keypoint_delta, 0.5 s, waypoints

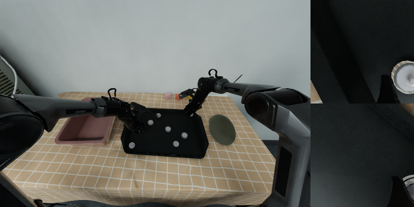R 209 495 450, -8 99 12, 83 0 56, 28. L -93 495 338, 15 95 26, 87 0 -50, 43. Camera 534, 0 68 73, 100 0 0

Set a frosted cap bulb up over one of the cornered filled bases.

R500500500509500506491500494 L500517500507499500499499505
